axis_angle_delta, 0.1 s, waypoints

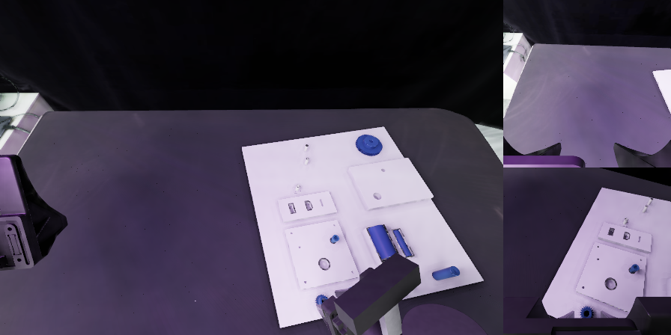R 235 -128 47, 68 34 -65, 45 -89 0, 36. L 332 256 214, 74 2 -68, 1 -100 -2, 73. Camera 215 6 491, 55 -5 -84, -8 -100 1

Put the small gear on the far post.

right position: 0.2 0.1 -0.5; rotation: -0.07 -0.02 1.00 1.0; gripper: 3.6
left position: 0.0 0.0 0.0; rotation: 0.58 0.68 0.45 0.1
